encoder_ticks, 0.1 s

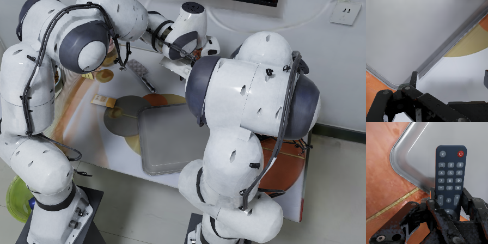R joints -20 -8 13 -156 35 140 -9, 380 -246 115, 0 35 -94, 50 81 31, 37. L joints -27 20 -3 -118 0 138 -9, 513 -50 114, 0 -1 -100, 39 92 -1, 88. Camera -353 -228 1136, 56 14 -82, 24 -97 0
1819,1959,2193,273,2451,3643,1949,37,1739,2281,2014,709,2049,3624,1945,88

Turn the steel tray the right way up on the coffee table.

1789,1983,2150,299,2451,3595,1880,0,1718,2328,2012,758,2059,3620,1915,88
